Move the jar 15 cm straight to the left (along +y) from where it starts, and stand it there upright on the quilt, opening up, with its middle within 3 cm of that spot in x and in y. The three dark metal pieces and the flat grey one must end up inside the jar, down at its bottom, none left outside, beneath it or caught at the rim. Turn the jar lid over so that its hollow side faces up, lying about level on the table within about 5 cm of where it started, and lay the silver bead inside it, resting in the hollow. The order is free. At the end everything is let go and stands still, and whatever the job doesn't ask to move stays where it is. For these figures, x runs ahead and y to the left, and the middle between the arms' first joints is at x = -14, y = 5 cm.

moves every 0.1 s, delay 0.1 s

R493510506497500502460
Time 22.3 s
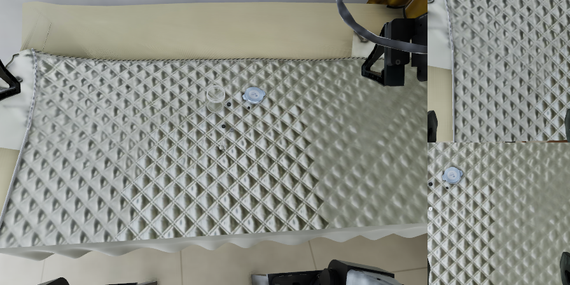C564 R563568311498587549600500506098 L425571301498589545600499506098

R485519512495500503460
R479530519492501505460
R478533523491503505467
R479532525492504505477
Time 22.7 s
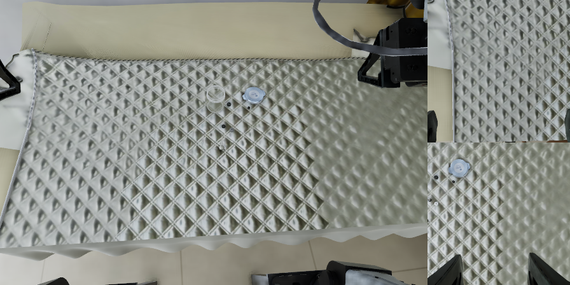C564 R557574314494591542600503508041 L425571301498589545600499506098

R479530525493506504493
R478531524493506503500
R478531524492507503500
R486521518495506502500
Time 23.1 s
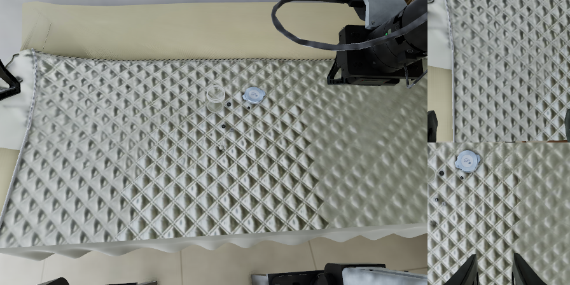C564 R548586321491595531600508505027 L425571301498589545600499506098

R486522518495507502500
R484522518495507501500
R479529521493507501500
R485522517494506500500
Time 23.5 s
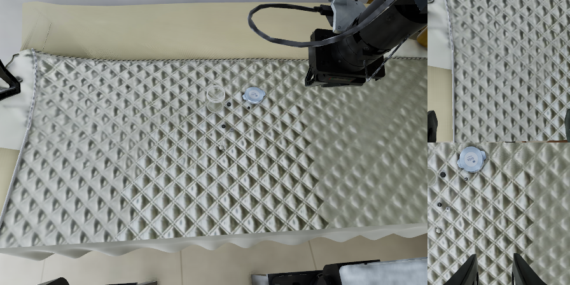C564 R543595326491597523600510500027 L425571301498589545600499506098

R486520518495507500500
R484517521496508499500
R479522525495508499500
R484517519496506499500
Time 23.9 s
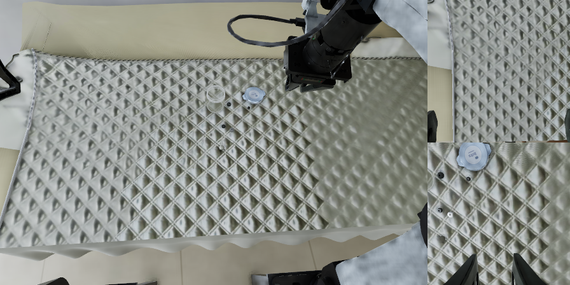C564 R537603331492599515599509494027 L425571301498589545600499506098

R485520517496507499500
R485519518496508498500
R481521522495508498500
R484519518495507498500
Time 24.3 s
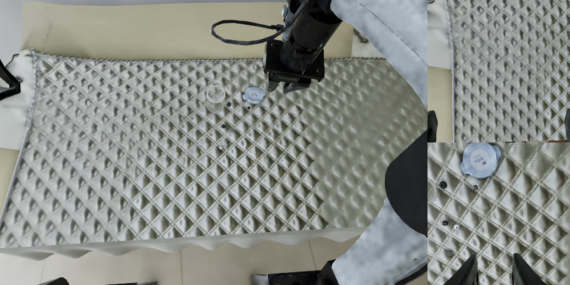C564 R531611336494599509599507488027 L425571301498589545600499506098

R488517513495507498500
R491512509496506497500
R491510509497506497500
R492511506496505497500
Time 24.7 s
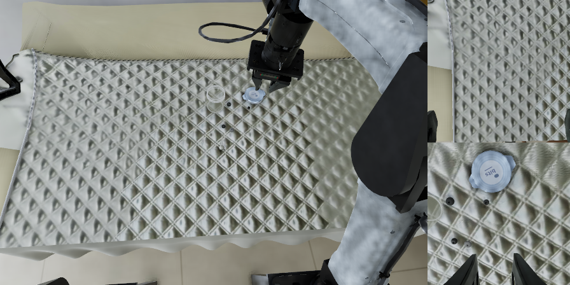C564 R527617341496600506598505483027 L425571301498589545600499506098

R494511504495504497500
R496509503496504497500
R496507502496503497500
R496506501497503497500
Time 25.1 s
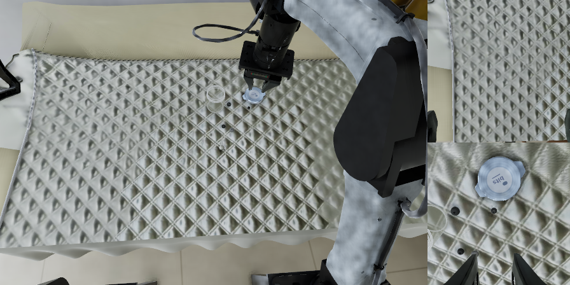C564 R525620343497600504598504480027 L425571301498589545600499506098

R496506502497503497500
R497507501496503497500
R499505500497502498500
R500503498497501498500
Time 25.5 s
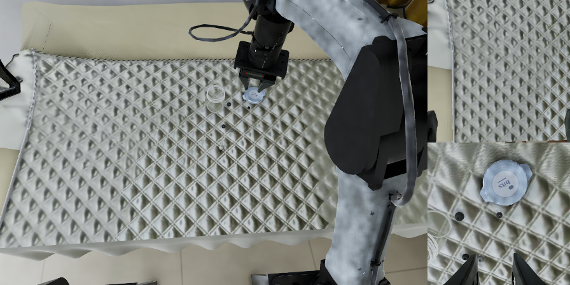C564 R523622344498600503598503478027 L425571301498589545600499506098

R501501497498501498500
R501501497498501498500
R501501497
R501501497
R501501498
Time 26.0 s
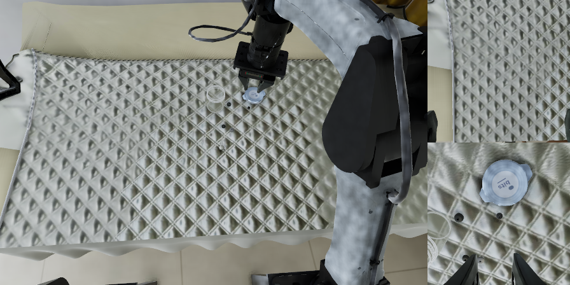C564 R523622344498600502597502478027 L425571301498589545600499506098

hold
hold
hold
hold
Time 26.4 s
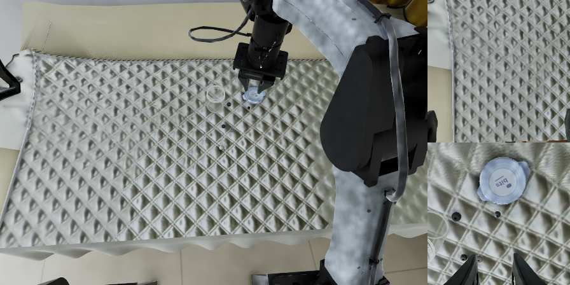C564 R524622344499600501597501477027 L425571301498589545600499506098

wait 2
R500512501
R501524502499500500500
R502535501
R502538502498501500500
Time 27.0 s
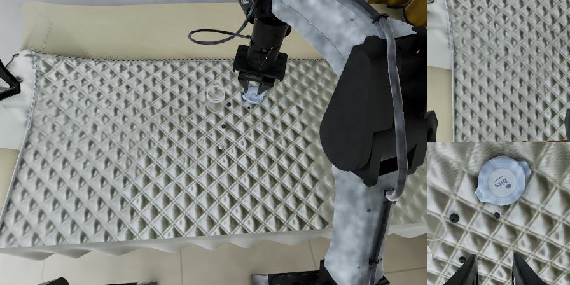C564 R524626343500600499597500477027 L425571301498589545600499506098

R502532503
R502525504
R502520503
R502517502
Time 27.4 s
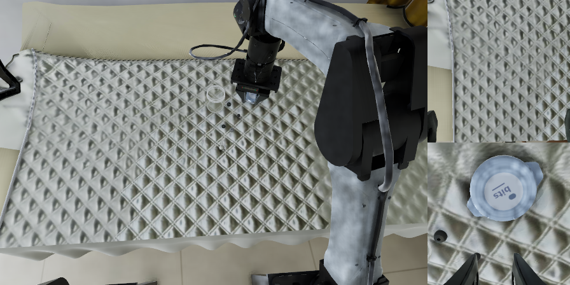C564 R524634343500600498597499477027 L425571301498589545600499506098

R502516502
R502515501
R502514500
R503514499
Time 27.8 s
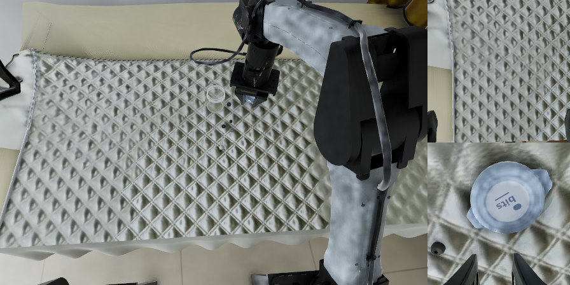C564 R523637344500600499597500477027 L425571301498589545600499506098

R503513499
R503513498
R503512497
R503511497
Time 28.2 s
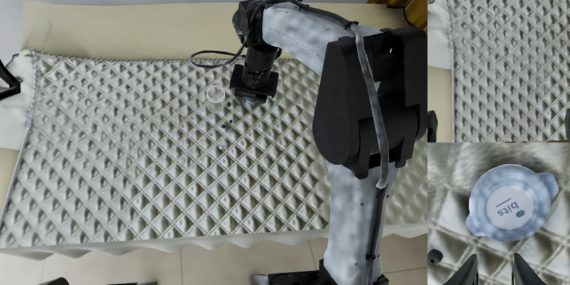C564 R523639344500600500597500477027 L425571301498589545600499506098

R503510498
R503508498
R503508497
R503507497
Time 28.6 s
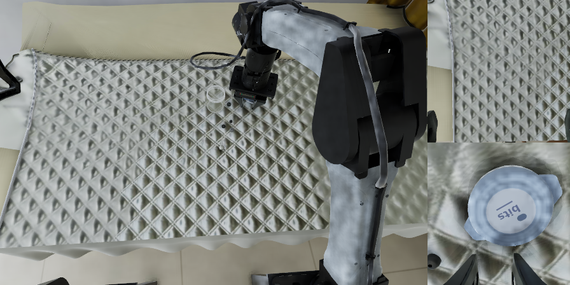C564 R523640344500600500597500477027 L425571301498589545600499506098

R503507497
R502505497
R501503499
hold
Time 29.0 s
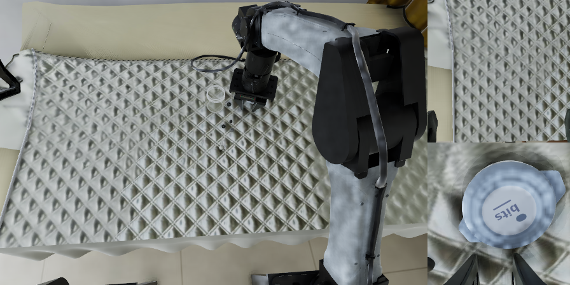C564 R524641344500600499597500477027 L425571301498589545600499506098

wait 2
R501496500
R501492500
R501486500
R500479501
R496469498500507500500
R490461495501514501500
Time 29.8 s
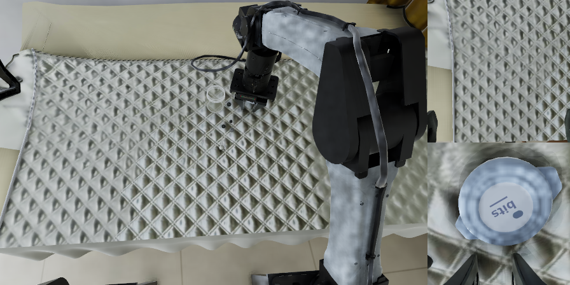C564 R524639344500600498597499476027 L425571301498589545600499506098

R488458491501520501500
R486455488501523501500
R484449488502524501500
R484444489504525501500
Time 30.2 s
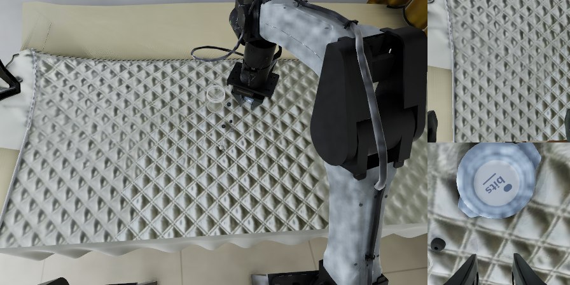C564 R521634341501600495590497457027 L425571301498589545600499506098

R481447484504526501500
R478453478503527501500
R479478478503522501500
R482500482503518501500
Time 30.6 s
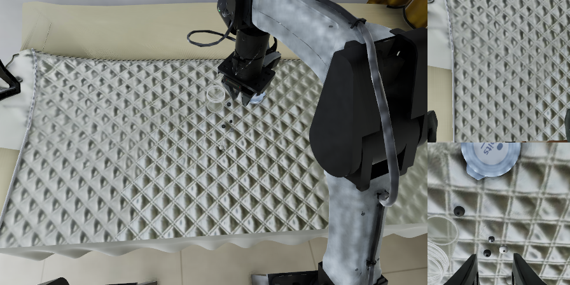C564 R515625337501600497578497437027 L425571301498589545600499506098

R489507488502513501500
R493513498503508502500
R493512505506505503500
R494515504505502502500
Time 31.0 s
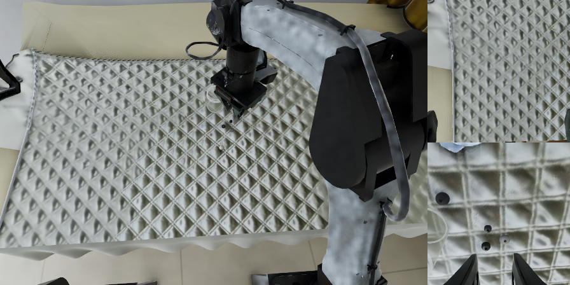C564 R514632333502600495571496430027 L425571301498589545600499506098

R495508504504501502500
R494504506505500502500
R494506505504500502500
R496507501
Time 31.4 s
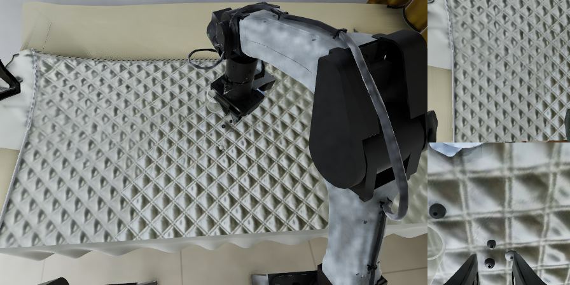C564 R513637333501600498570498429027 L425571301498589545600499506098

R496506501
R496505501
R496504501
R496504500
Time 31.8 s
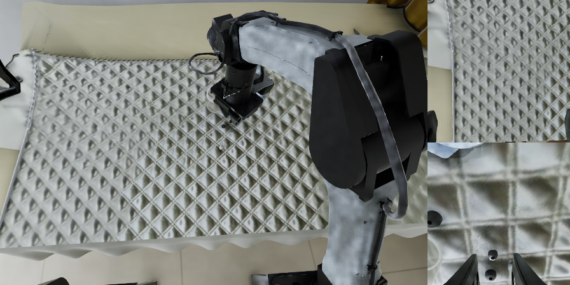C564 R513639334500600499570499429027 L425571301498589545600499506098

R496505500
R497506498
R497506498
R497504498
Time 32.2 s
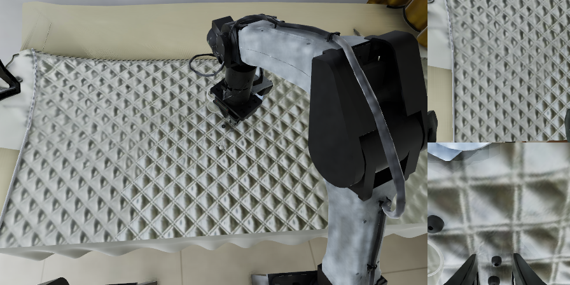C564 R513641334500600500570500428027 L425571301498589545600499506098

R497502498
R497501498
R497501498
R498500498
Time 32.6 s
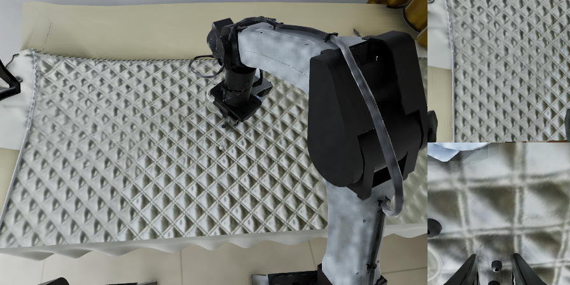C564 R513641334500600500570500428027 L425571301498589545600499506098

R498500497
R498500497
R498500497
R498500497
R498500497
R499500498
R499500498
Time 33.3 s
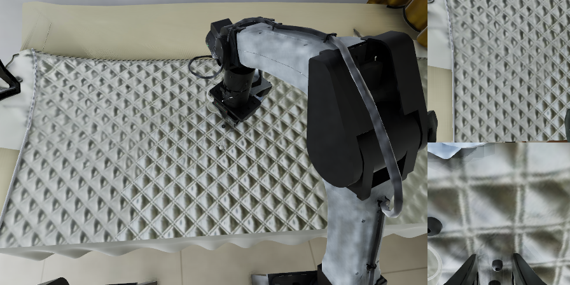C564 R513642334500600500570500429027 L425571301498589545600499506098

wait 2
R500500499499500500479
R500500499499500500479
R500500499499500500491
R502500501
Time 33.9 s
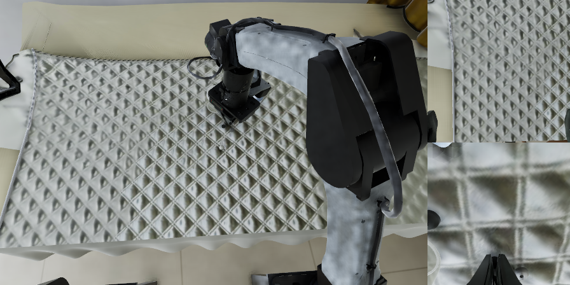C564 R512641333499600499570500429006 L425571301498589545600499506098

R503500502
R503500502
R503495502501500499506
R502490502
R501474502
R501457504
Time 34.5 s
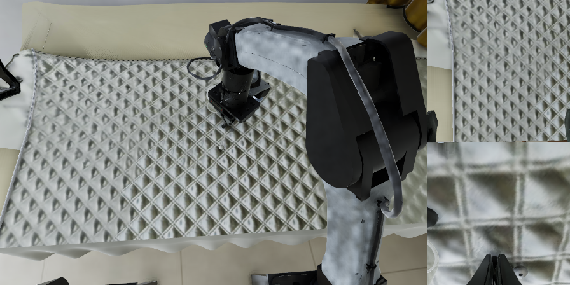C564 R512641332499600498570499429006 L425571301498589545600499506098

R495439513
R491430516
R487445519508500503500
R486470515510500504500
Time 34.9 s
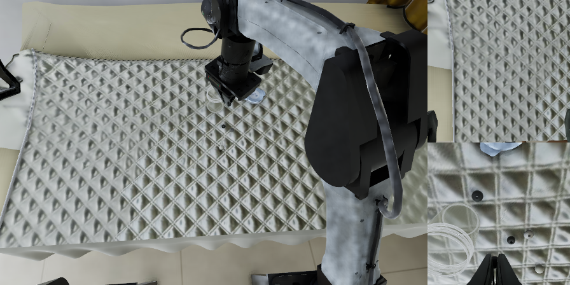C564 R509624339497600503570505429006 L425571301498589545600499506098

R491493506507500502500
R489496511510500504500
R487494518514500506500
R486491521516500507500
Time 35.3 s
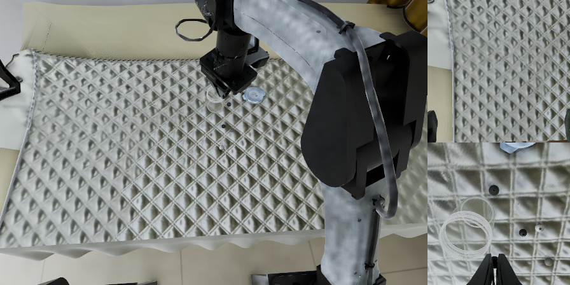C564 R506625340496600506570507429006 L425571301498589545600499506098

R485485523517500507500
R487478521516500507500
R489480518514500506500
R493483513511500504500
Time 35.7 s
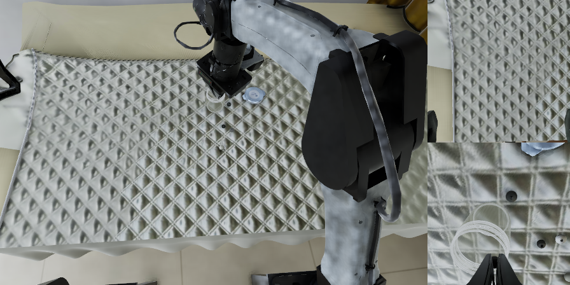C564 R504627343493599512570514430006 L425571301498589545600499506098

R495485510509500503500
R495486510509500503500
R495487509509500503500
R495486509508500503500
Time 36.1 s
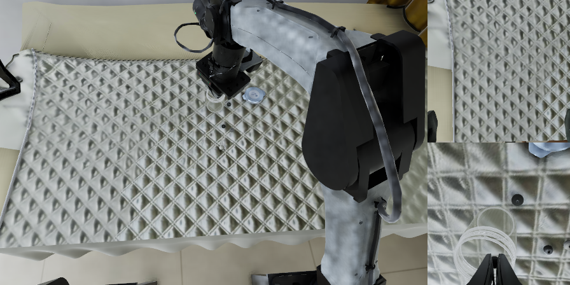C564 R503629344492599513570515430006 L425571301498589545600499506098

R495482509508500503500
R495479510508500503500
R495480509508500503500
R495480509508500503500
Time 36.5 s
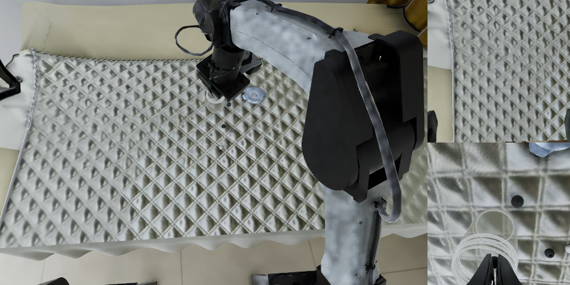C564 R503630344492599513569515430006 L425571301498589545600499506098

R495480509508500503500
R496481507507500502500
R498485505506500501500
R499492503503500500500
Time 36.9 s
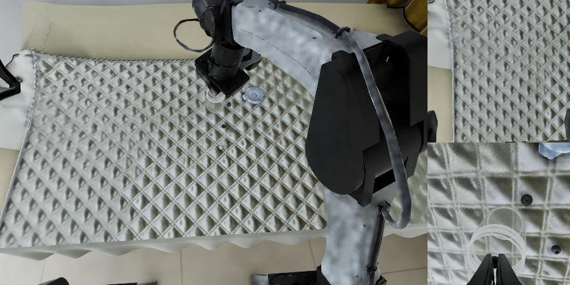C564 R502626345489598518569521431006 L425571301498589545600499506098

R501499502
R502503501
R501503500
R501503500
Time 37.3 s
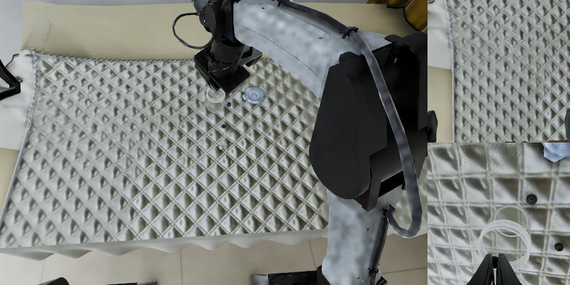C564 R502624346489597521569523431006 L425571301498589545600499506098

R501503500
R501503500
R500503500
R501503500
R500503500
R500503500
R500503500
R500503500
R501503500
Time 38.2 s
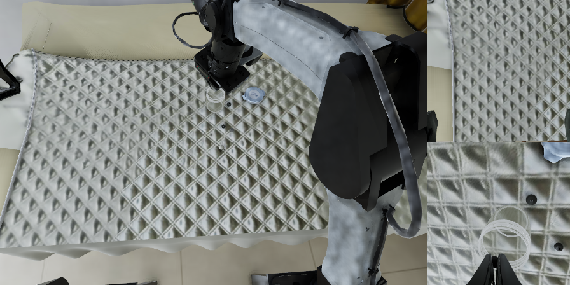C564 R502624346489597521569522431006 L425571301498589545600499506098

R500503500
hold
hold
hold
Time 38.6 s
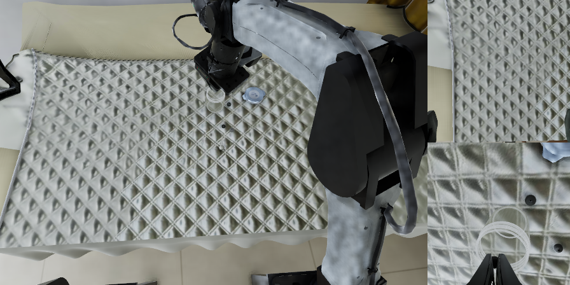C564 R502625346490597520569521431006 L425571301498589545600499506098

hold
R500505502
R499511504
R499514504
R499516503
R500513502
R500512500
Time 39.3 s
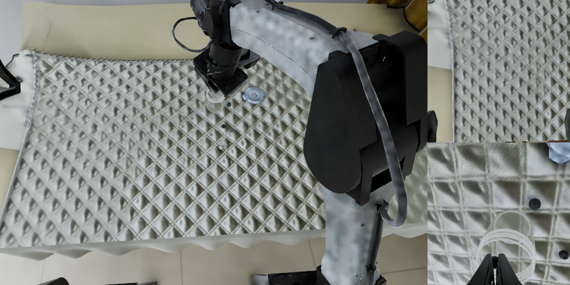C564 R501628347490597520569522431006 L425571301498589545600499506098

R500510499
R501509499
R501508498500500500514
R501508498500500500505
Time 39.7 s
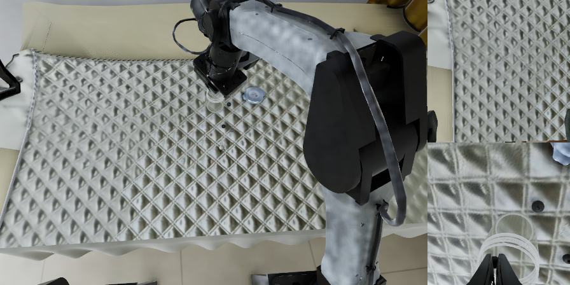C564 R501628347489597521569523431010 L425571301498589545600499506098

R501507497
R502505498499500500495
R501503499
hold
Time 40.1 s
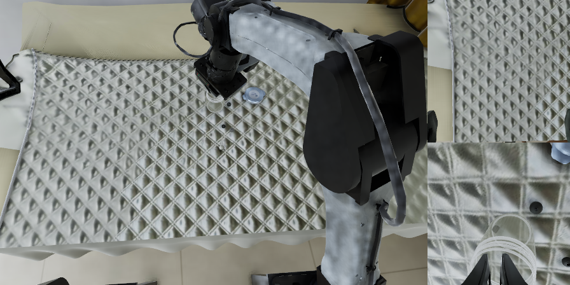C564 R502630347489597520569522431010 L425571301498589545600499506098

hold
R500490499
R500480498
R500469498
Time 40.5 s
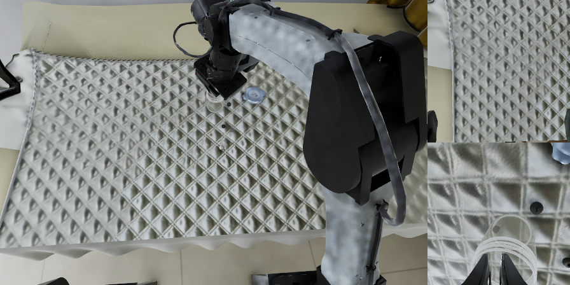C564 R502630346490598520569521431010 L425571301498589545600499506098

R499460500
R502468493497506500516
R506479483493512500516
R509489476489517499509
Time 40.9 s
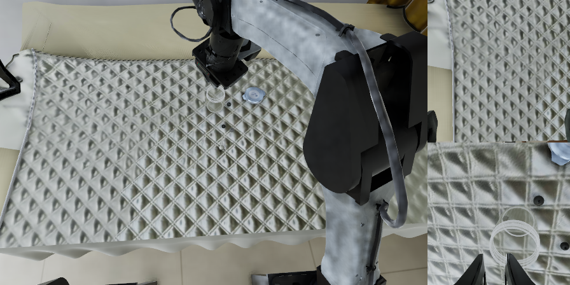C564 R502622347490598519567521429026 L425571301498589545600499506098

R510490475488520499500
R509488476489522499500
R508488477489523498500
R507490476489523497500
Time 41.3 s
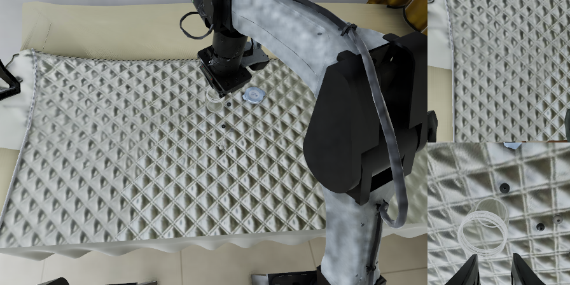C564 R505622341495599510552511415026 L425571301498589545600499506098

R507493475489523497500
R507509475491518497500
R507524475493514497500
R505522479495509498500
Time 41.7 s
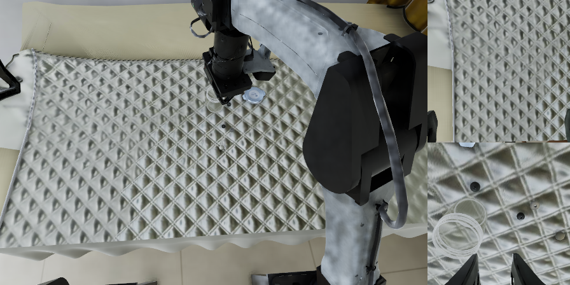C564 R507624335499600502537503407026 L425571301498589545600499506098

R500516489500505500500
R496508500505503502500
R497509499504502502500
R497501500504501502500
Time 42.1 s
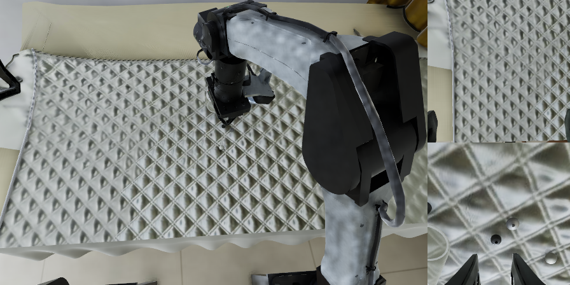C564 R509635330502600496532496405026 L425571301498589545600499506098

R496498502504501502500
R496498502504501502500
R497500500503500501500
R498499499
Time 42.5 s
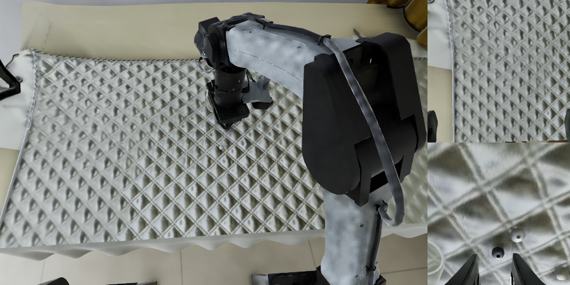C564 R508639331501600498531498405026 L425571301498589545600499506098

R497499500
R498497500
R498498499
R499500498
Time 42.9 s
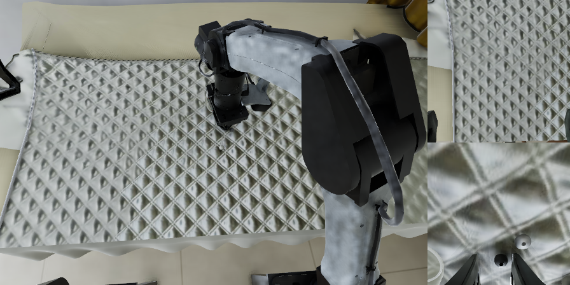C564 R508641331500600500531500405026 L425571301498589545600499506098

R499500496
R499500496
R499499497
R499500497
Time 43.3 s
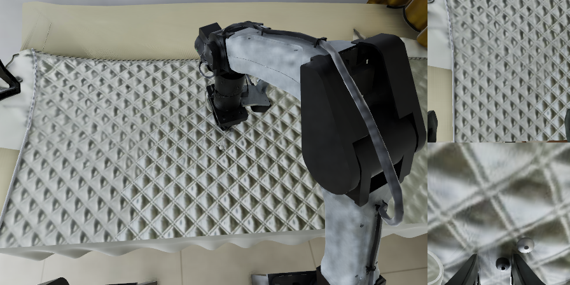C564 R508642331500600500531501405026 L425571301498589545600499506098

R499499496
R500499496
R500500495
R500499496
R500500496
R500500496
R499500497
R499499497
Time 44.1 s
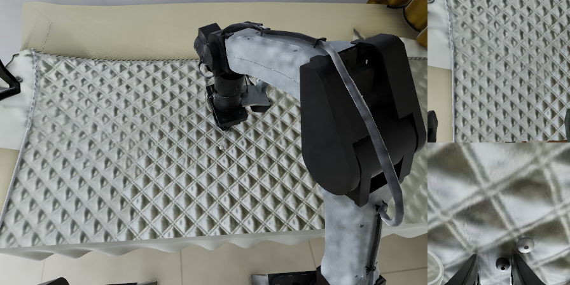C564 R508642331500600501531501405026 L425571301498589545600499506098

R500500497
R499500497499501501481
R499500497499500501481
R499500498499500501491
